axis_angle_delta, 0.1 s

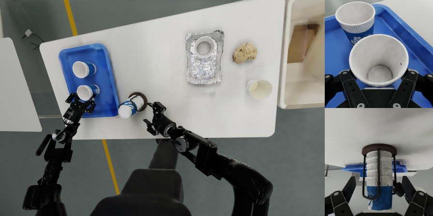R 268 79 87, 27 77 -58, -94 33 -1, 86. L 363 398 61, 73 -34 -59, -42 -91 1, 71. Camera 502 -159 753, -30 22 -93, -6 -97 -22

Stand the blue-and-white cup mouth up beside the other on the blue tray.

right position: 0.0 0.0 0.0; gripper: 8.6
left position: 0.0 -0.1 -0.1; rotation: -0.05 -0.01 -1.00 0.3; gripper: 6.9
